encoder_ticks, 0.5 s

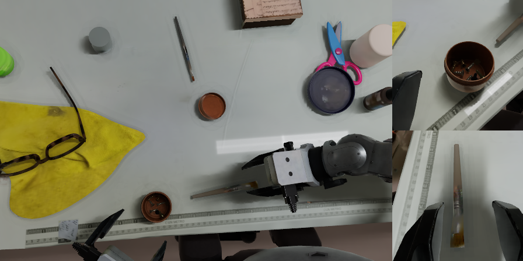R joints -68 -41 38 -34 76 69 20, 160 55 53, -18 73 -66, 98 17 -9, 35. L joints 90 40 50 -32 -59 -22 -59, 80 233 64, 69 -54 -47, -61 -79 1, 77. Camera 150 200 698, 14 -8 -99, 0 -100 9
1276,1584,2484,1658,2911,2831,2272,35,3074,2503,2619,1680,1382,1794,1373,77

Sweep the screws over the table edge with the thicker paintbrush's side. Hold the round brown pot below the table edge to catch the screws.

1270,1582,2479,1663,2914,2831,2281,36,3078,2500,2626,1686,1378,1790,1367,78
